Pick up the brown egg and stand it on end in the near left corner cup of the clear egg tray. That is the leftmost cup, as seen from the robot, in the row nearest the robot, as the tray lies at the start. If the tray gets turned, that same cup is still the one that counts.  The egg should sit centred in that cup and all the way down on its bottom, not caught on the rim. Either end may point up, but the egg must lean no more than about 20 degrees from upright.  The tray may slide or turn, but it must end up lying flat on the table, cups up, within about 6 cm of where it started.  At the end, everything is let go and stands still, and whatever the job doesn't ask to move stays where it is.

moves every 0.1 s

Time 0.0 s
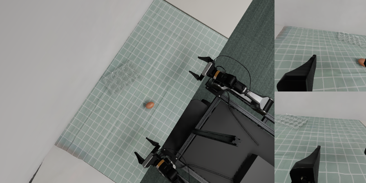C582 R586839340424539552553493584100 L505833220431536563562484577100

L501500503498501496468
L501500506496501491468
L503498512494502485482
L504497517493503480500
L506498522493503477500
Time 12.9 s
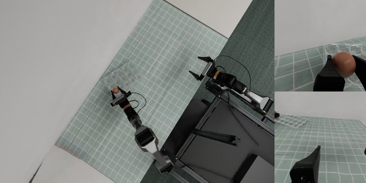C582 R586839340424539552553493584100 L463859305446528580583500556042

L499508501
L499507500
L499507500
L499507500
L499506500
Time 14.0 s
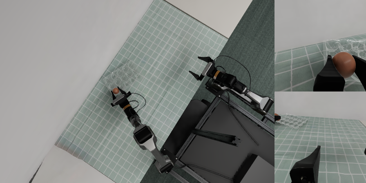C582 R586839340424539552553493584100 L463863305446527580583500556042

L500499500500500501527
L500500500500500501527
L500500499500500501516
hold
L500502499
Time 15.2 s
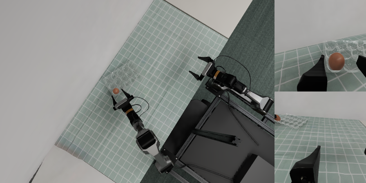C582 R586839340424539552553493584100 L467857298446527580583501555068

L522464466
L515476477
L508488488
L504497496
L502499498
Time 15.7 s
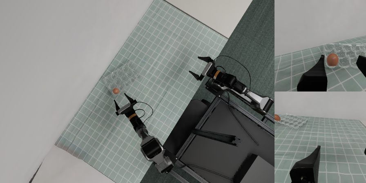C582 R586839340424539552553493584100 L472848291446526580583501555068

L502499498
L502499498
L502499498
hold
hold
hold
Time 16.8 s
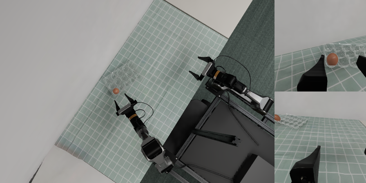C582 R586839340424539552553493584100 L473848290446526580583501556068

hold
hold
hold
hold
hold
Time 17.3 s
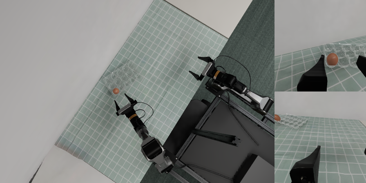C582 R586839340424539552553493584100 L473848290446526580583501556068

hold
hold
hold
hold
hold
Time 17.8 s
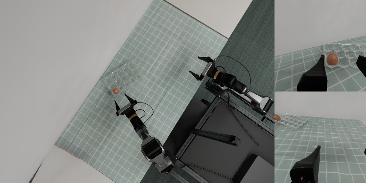C582 R586839340424539552553493584100 L473848290446526580583501556068

done
